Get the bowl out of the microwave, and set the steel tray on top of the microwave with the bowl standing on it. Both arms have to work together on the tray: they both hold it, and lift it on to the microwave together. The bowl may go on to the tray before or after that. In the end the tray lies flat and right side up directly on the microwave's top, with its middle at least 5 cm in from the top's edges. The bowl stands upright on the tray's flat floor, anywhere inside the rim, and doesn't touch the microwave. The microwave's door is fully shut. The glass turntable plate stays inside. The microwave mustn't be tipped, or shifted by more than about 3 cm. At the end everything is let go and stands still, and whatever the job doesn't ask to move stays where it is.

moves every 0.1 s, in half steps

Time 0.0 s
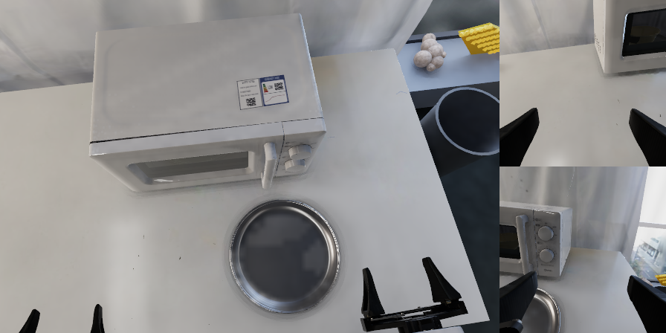C570 R563642256484507598599496516099 L418657238490534594599511507100

R488508499492494499460 L506502503494504497460
R478516500484488498460 L511506505488506497460
R469522505472484495460 L521508510481510494460
R467520510465484492460 L525506513475512493460
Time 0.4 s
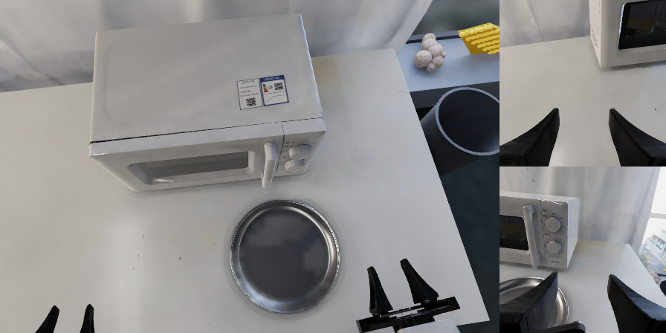C570 R559645257479518596597497522045 L420659239493541591599510503045

R466514516459484489468 L532504516473514491469
R467512523457486487484 L534504516473516491486
R467512527457488485500 L538506518473516489500
R467514528458490483500 L538508518473516489500
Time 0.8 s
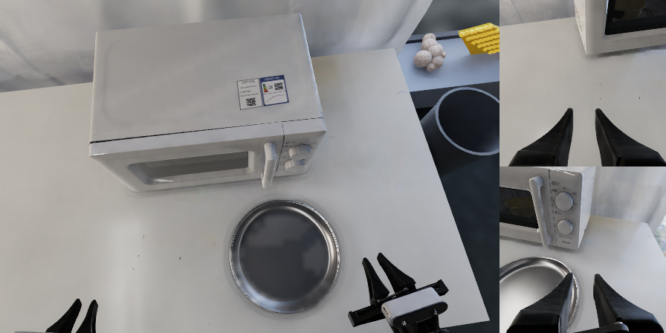C570 R555648259474539588596497529022 L425661241502554584600505494023

R463518528460490481500 L540508519473514489500
R461522528460490481500 L540508521475514489500
R460528516464488478500 L542508521475514489500
R461534504464486476500 L544508521475516487500
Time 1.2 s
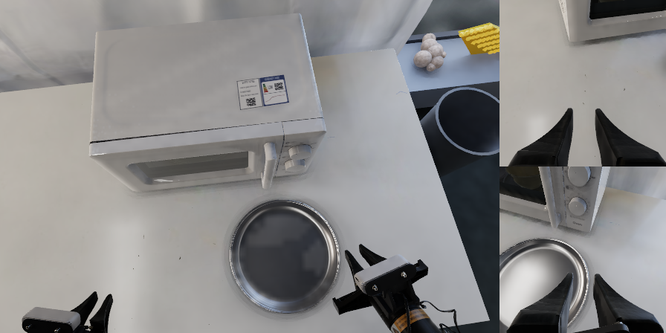C570 R548652263473561575593497537022 L431663243511566574599498487023

R462542484469482474500 L548508523475516487500
R463546468471478473500 L550508524475516487500
R467546456475476471500 L549510526475512485500
R471544451479474470500 L553512526475512485500
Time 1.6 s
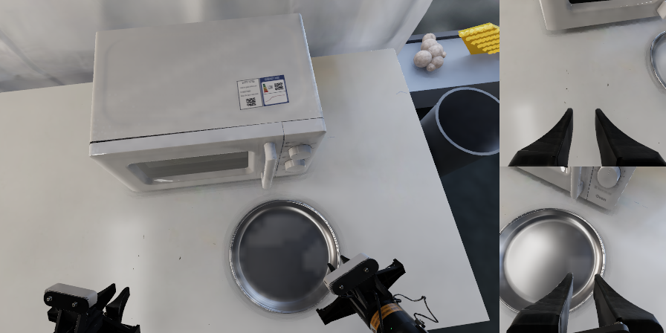C570 R541660257474578557585490552022 L439666247523576561597487479023

R475538449483472470500 L557514528475514485500
R477534451487472470500 L561514529476514483500
R479530453489470469500 L565514531476514483500
R479528453492470467500 L569516532476514481500
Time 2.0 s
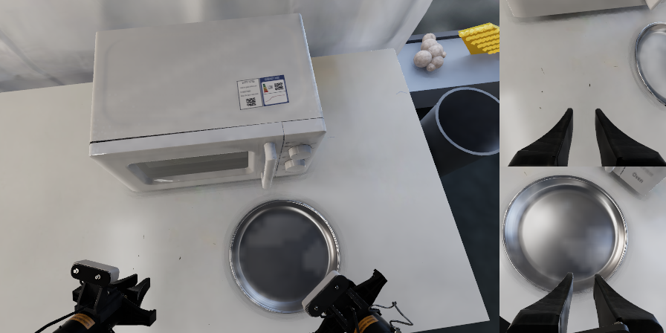C570 R537667248479586546572483567022 L448669251533581548594476475023

R479526455496470465500 L569516534478512481500
R479524457498470466500 L569518532478510481500
R480522462502470468500 L571516532480510480500
R478518465504470468500 L571516532482510480500
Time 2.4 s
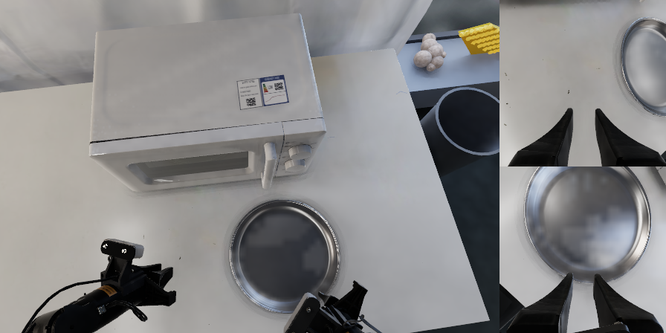C570 R533672239487591540555473579022 L459673256543583535590464475023

R477518467506470466500 L571516532484508480500
R473516467508470467500 L571516532484508480500
R473516469512472465500 L571516532486506480500
R471516469514474465500 L571516532488506481500
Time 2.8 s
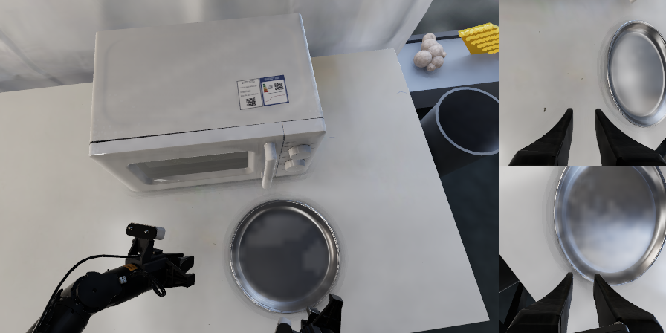C570 R529676233496591541533463587022 L469677262552581528585453476023

R467514470516474466500 L571518530488506481500
R467514474517476470500 L565518527490504483500
R474510483517482478500 L550512520494504485500
R477510489516488480500 L543510515495504487500
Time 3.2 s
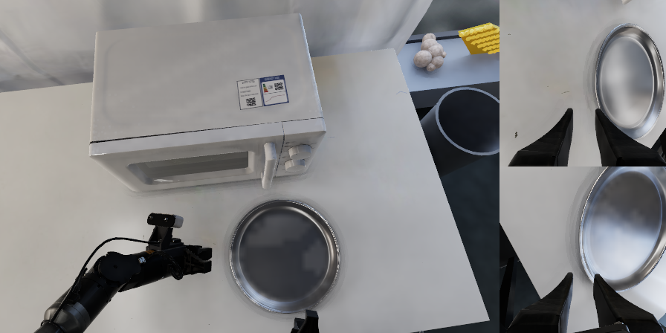C570 R524679228504588547515453587022 L477680266558578523581446478023

R479510494516492482500 L537508512495504489500
R479508494516492482500 L535508512495502491500
R482506496516494486500 L531506509495502491500
R488502501511496489500 L523504507497502494500
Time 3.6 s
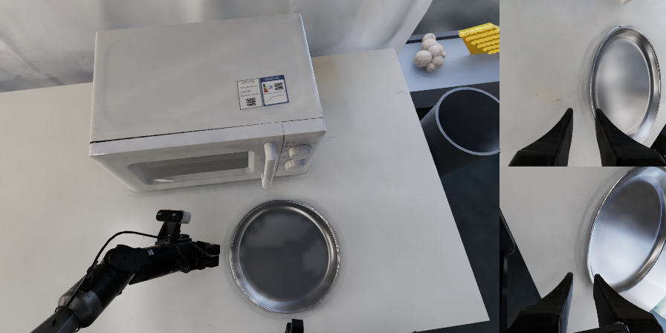C570 R521681226509585552507448585022 L481682267560577521580443480023

R491504505511498489500 L520504504499504494500
R491506507513500487500 L520504504499504494500
R491508507514500485500 L522504504497504494500
R491508509513500487500 L522504504497504494500
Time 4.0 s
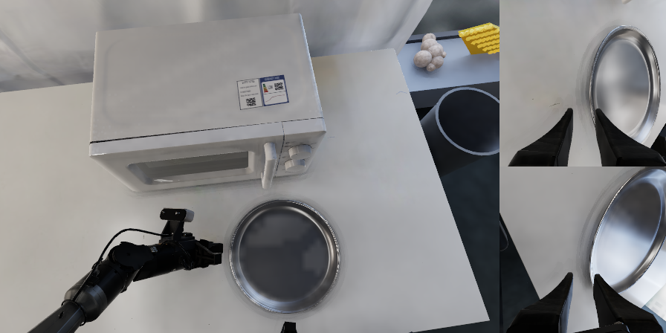C570 R520683226515582556502443582022 L482684268562576520579441481023

R493504509511500491500 L520500502498502496500
R495500508509500495500 L516498502
R497496506508500497500 L512496501
R499494506506500497500 L508496503
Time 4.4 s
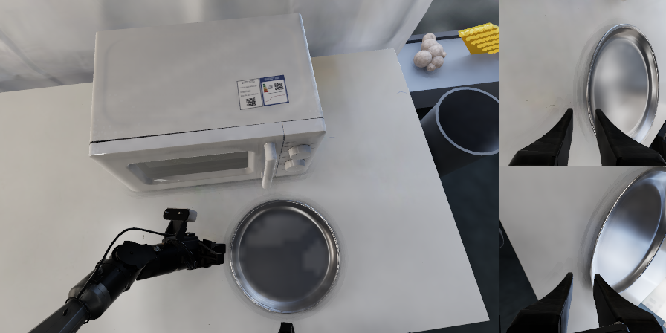C570 R519684226517580557501442581022 L484684268562576519578440481023

R499494508506500499500 L508498505
R499492508 L508498505
R499494506 L506498503
R500496504 L504498500
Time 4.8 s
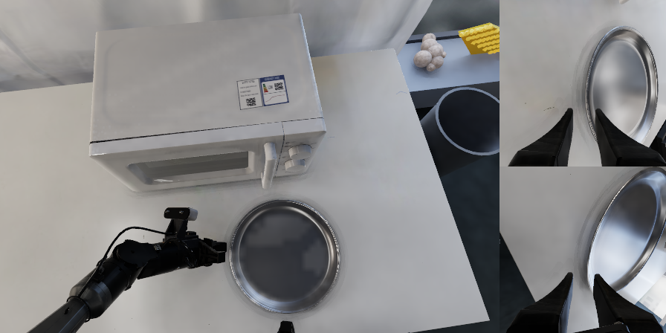C570 R519683227517579559501440580022 L484684269563575520578440481023

hold
hold
hold
hold
R501510512 L511508507
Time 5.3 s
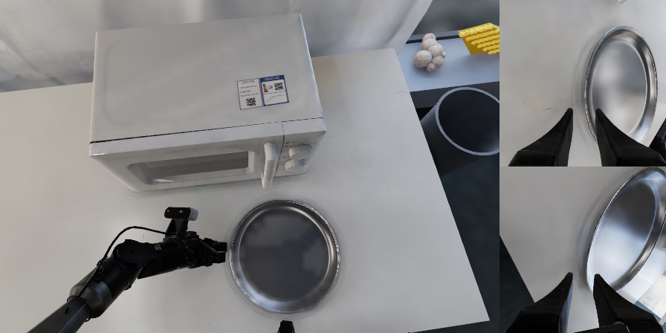C570 R519683227517579560500440580022 L485684269563575519577440480023

R501520526 L520516516
R500526532 L526520521
R504530533 L524520521
R507526525 L516518520
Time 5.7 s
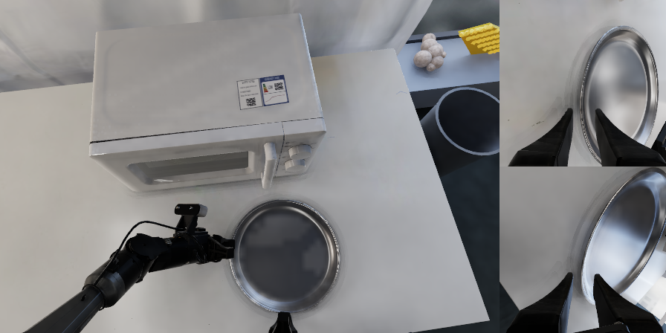C570 R518686231517578560500439579022 L489686271564575517577439480023

R508524519 L512518517
R508522515 L509516513
R509522513 L507516511
R507518509 L503510508
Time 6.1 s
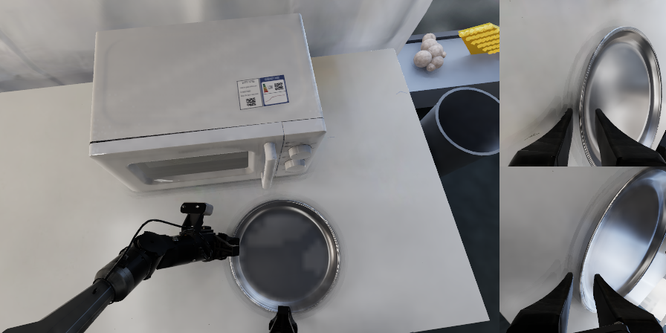C570 R519689234516578560500439579022 L491689272564575517577439480023

R509516509 L503510510
R509518509 L505512511
R511518511 L505512511
R509516507 L501508508
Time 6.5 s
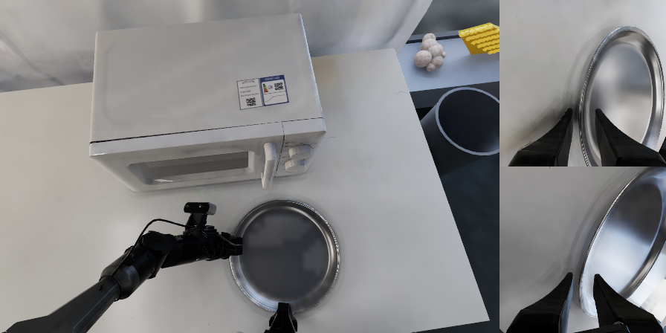C570 R519690235516578560500439579022 L493691272564575517577439480023

R508510505 L497504508
R508508501 L495502508
R508506501 L495502506
R508506501 L495502506
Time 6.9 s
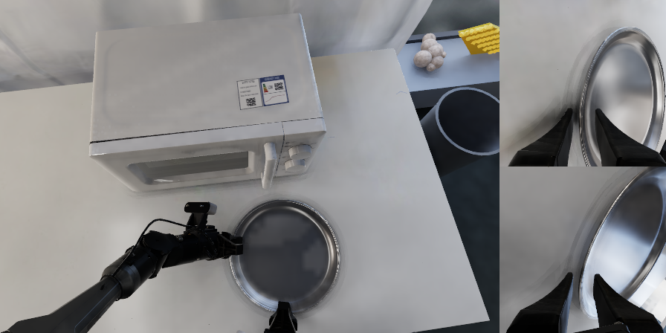C570 R519691235516578560500439579022 L493691273564575518577439480023

R508506501 L495502506
R506506501 L498502502
R504504500
hold
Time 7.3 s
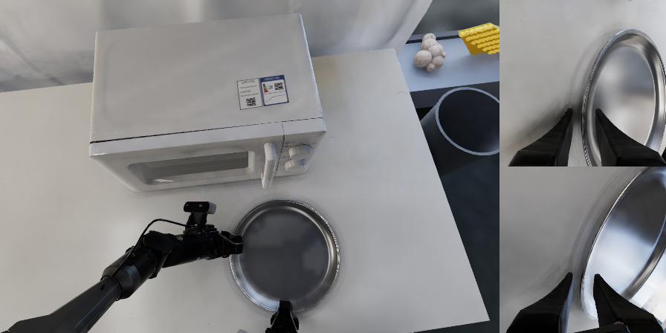C570 R520692235517579560500440580022 L493691273563575519577440480023

hold
hold
hold
R500500500500500498478 L498500500498502498478
R500500500500500498478 L498500500498502498478
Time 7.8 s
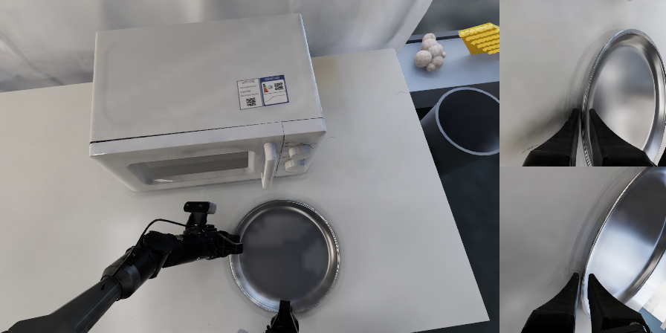C570 R520692235517579559501440580007 L493691273563575519577440480007

R500500500500500498491 L500500500498500500491
R498500500500500498495
R498500500500498498495
R500500500500498498495
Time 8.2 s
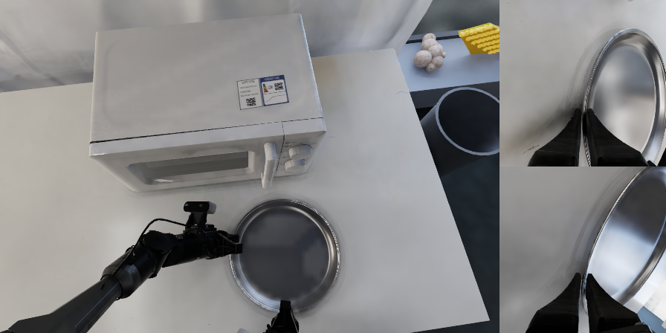C570 R520692235517579560501439580005 L493691274563575519577440480005

R500496500 L500496498
R500494500 L500494498
R500470500 L500470498
R500446498 L500446498
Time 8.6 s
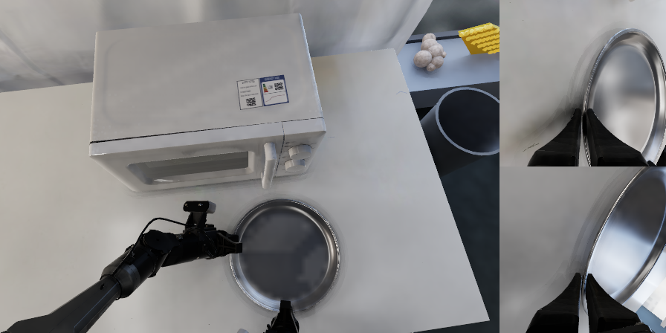C570 R520691236517578560501439579005 L492691273563576518578440481005

R500430498 L500426498
R500422500 L504414502506504497496
R500444500 L504436502506504497496
R500468500 L504458502506504497496
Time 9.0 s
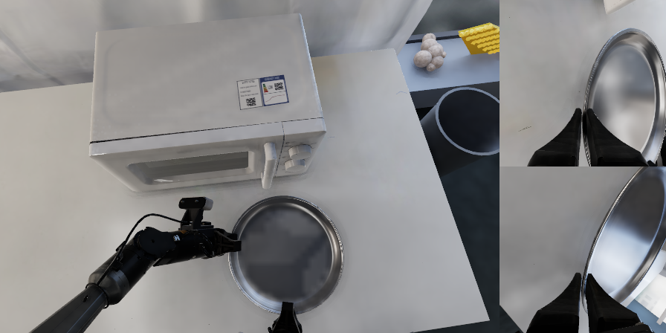C570 R520681235518578560500439580005 L492682273563576517578440483005

R500486500 L504476502506504499496
R500490500 L506480503506504499496
R500490500 L506480505506504499496
R500490500 L506480505506504497496
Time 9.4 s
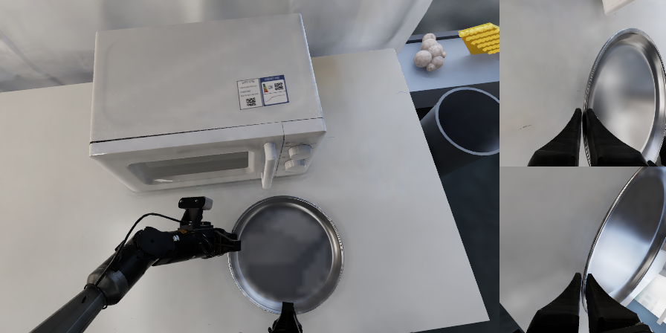C570 R520680235518578560501439580005 L492681273563576517578439483005

R500492500 L506482505506504499496
R498496498 L504486502506502499496
L502490502
L502494502
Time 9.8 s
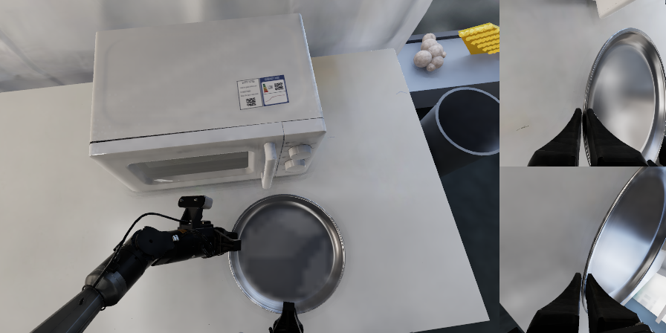C570 R520679236518578560501439579005 L492680273563575518577439482005

R498502498
R498504498
R498504498
R486494496498490500496 L475490487502492500496
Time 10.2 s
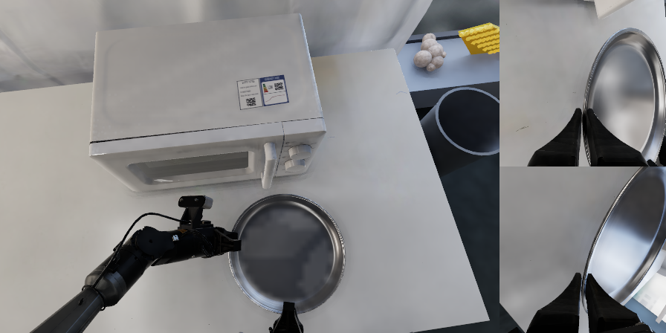C570 R520679236518578560501439579005 L492679273563575519577439482005

R472482495498480500496 L450480476502482500496
R472482495500478500496 L447480474500480500496
R470478497500472500495 L441480471498474500496
R470476501500468498495 L435478467498470500496
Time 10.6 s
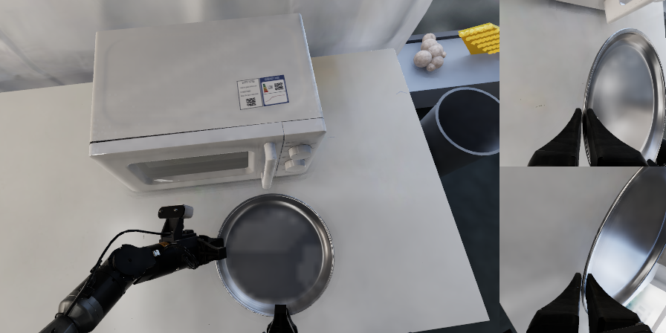C570 R516675235510578561492439579005 L483675269561575527579440490005

R466474500500466498495 L430476464498468500496
R464474502502464498495 L426474462500466500496
R463472506502462498495 L426474462500464500496
R469476507502466498495 L435478467500466500496
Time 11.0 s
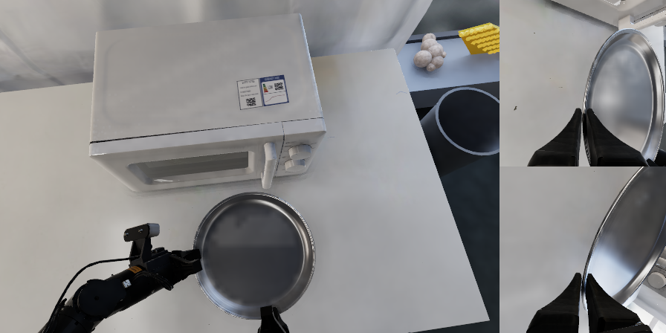C570 R510670236498578563478439576005 L472669263555574539579439504005

R467474510504464496495 L435476469500466500496
R462470514506462497495 L431470470502464500496
R464472516506466497495 L436472475502466500496
R459460522509464495495 L432462476502466500496
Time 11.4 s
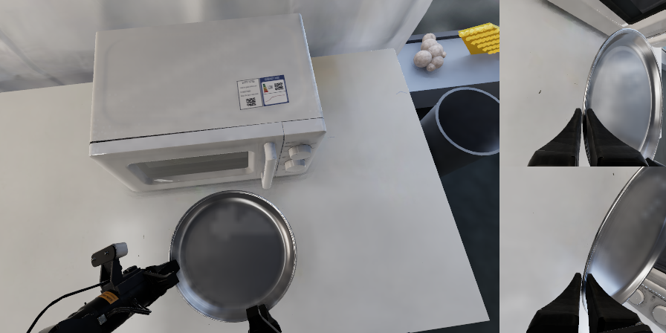C570 R505666237488577563467437570005 L463664258549573548577438514005

R456450529511462495495 L430452476504464498496
R466430532513460493495 L442430479504462498496
R482416534515464494495 L458420483506464499496
R512406534515468494495 L491408491504470498496
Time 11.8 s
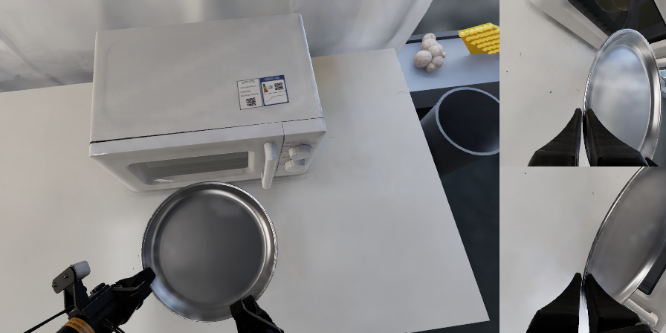C570 R499656241476574563455435560005 L455654254540570559573437526005

R533400532513472493495 L517402496506474499496
R550396538511476493495 L535398510506478499496
R557394547511480491495 L544396523506480501496
R555400566509484491495 L541404551504484500496
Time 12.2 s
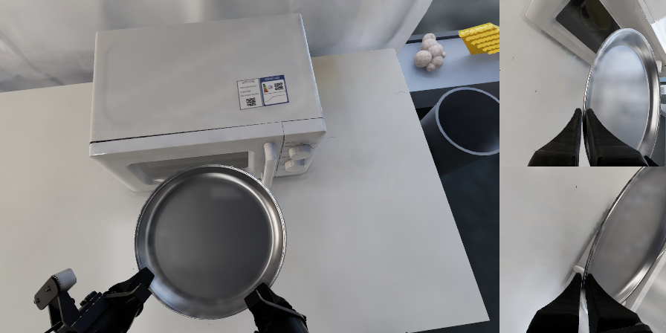C570 R505637248467571562447432551005 L460634254533568566569435533005

R549408582507488491495 L538414573502486500496
R536432589505490491495 L527440585500490502496
R527454587503494490495 L516460588498492502497
R517472580501496492495 L509476581496494502497
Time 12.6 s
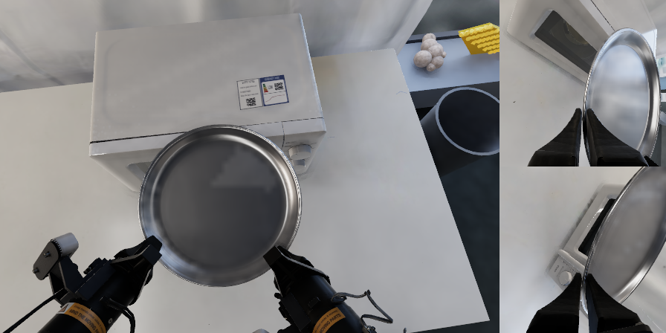C570 R511624261465571561445432548005 L465622265531567567567434535005

R507482581499496492495 L501488585494494501497
R502488587497496492495 L496494590494494501497
R500490589495496491495 L496496592494496501497
R498494590495496491495 L495500596492496501497
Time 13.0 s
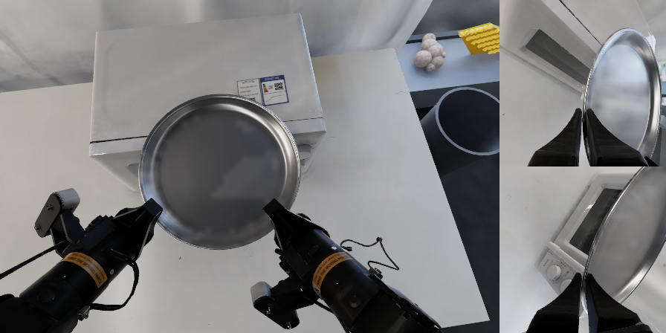C570 R510621274465573559443433549005 L464619278530569566566435538005

R498498590495496491495 L493504598492496501497
R496502588495496491495 L493508598492496501497
R496508588493494491495 L493514596492496501497
R496510590493494491495 L491518596492496501497
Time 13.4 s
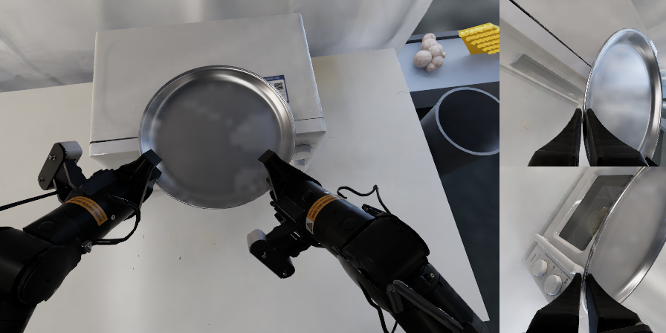C570 R509619289465575556443435550005 L463618292529572564565437542005

R494512586493494493495 L491520596492496499497
R494516586495496493495 L491522596494498501497
R495518584495496493495 L492524594494498501497
R496518568497496494495 L493524578
